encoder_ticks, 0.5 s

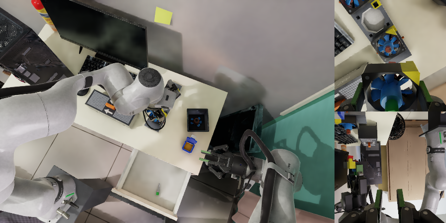R joints -14 12 -6 -128 57 85 35, 436 -220 247, -18 94 -30, -98 -18 0, 21. L joints 16 14 -43 -117 12 126 -2, 522 62 206, -1 2 -100, -49 -87 -1, 73. Camera 294 -122 1147, 26 13 -96, 47 -88 1
1893,2188,1978,595,2691,3013,2452,21,2232,2204,1560,714,2190,3483,2021,73

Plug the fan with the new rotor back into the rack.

1901,2029,1977,580,2549,3115,2572,21,2101,2447,1713,916,2291,3514,1666,32
